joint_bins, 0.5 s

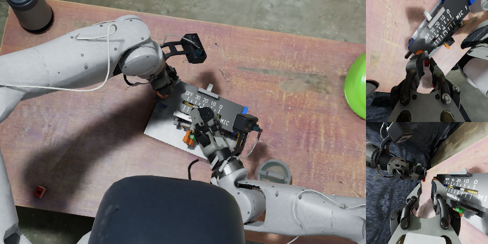R joints -25 -45 -27 -116 28 5 -57, 377 -21 227, 82 55 -14, 21 -53 -82, 24. L joints -19 -69 34 -82 -22 -12 -49, 431 58 215, -6 -27 -96, -85 -49 19, 11. Camera 181 -15 1303, 15 2 -99, 15 -99 0

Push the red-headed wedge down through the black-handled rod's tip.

120 116 141 137 140 130 125 48 136 123 109 135 109 158 119 0
